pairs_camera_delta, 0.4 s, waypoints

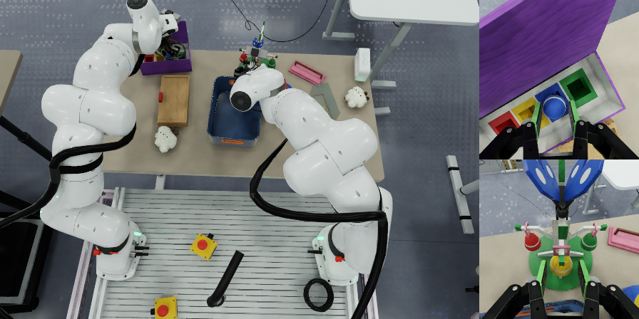R 63 -366 1282, 18 -56 81, 97 22 -7, 50. L -299 -444 1352, 7 16 98, 92 37 -13, 44. Camera 1149, 2 -39 -92

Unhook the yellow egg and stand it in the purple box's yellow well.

R: position x=+0 y=-7 z=+10 rotation rx=+0.2 ry=+0.0 rz=+0.1 grip=+1 | L: position x=-3 y=-5 z=-25 rotation rx=+0.1 ry=-0.2 rz=+0.0 grip=-1
